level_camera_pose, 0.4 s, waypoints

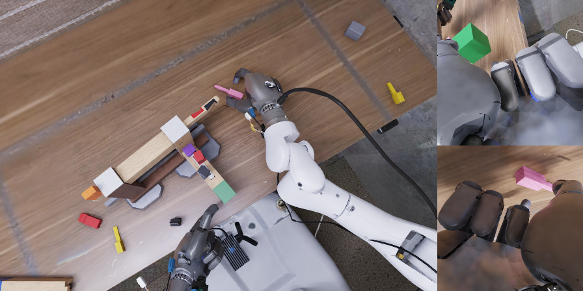R 39 739 318, -58 77 28, -43 0 -90, 40, tips -24 -139 238, -21 -184 237, -4 -138 138, 19 -142 130, 32 -145 124. L -6 670 -13, 66 4 75, 2 100 -7, 59, tips -55 134 231, -53 202 232, -18 138 131, 4 142 127, 22 144 123. Camera 768, 0 98 21, 100 0 0
R510685329442577528457500410040t500500500i500500500m500500500r500500500l500500500 L498667247566504575502600493059t500500500i500500500m500500500r500500500l500500500

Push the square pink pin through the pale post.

R509690330443577528457500410000t505486493i505515494 L498667247566504575502600493062
